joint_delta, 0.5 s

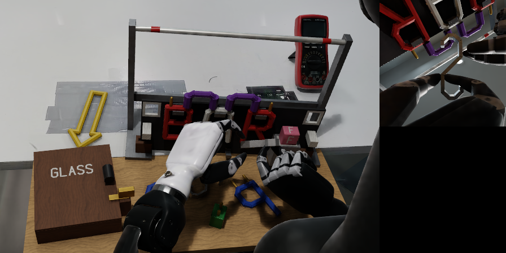R joints -11 -16 18 -5 -144 17 -48, 399 -68 159, 95 23 21, -30 88 37, 4, tips -6 96 166, -6 128 174, -16 96 119, -34 97 119, -51 98 109. L joints -17 5 -19 -18 44 1 -11, 404 -25 148, 32 -87 -37, 77 0 64, 23, tips -14 95 170, -15 144 176, 1 103 122, 22 107 121, 38 110 118. Camera -115 202 719, 70 -17 -70, -14 -98 10

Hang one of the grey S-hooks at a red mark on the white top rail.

R500500500500500500500496t500500500i500500500 L494484490530516489527499t500500500
